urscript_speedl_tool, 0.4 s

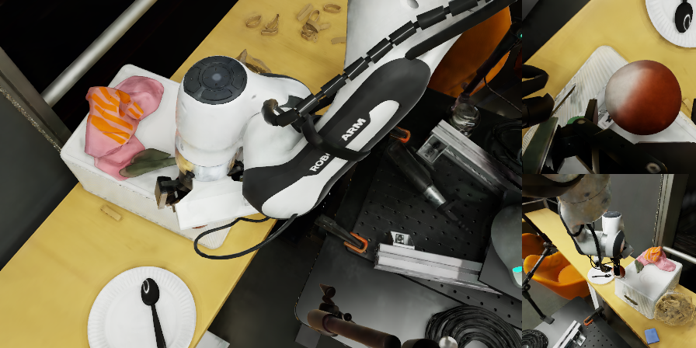R -113 720 267, -19 98 -6, -93 -20 -30, 88. Camera 945, 0 91 41, 100 0 0

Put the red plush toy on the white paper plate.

speedl(in_tool([-0.001, 0.001, 0.029, 0.01, 0.00, 0.00]), a=5)
rq_move(0)
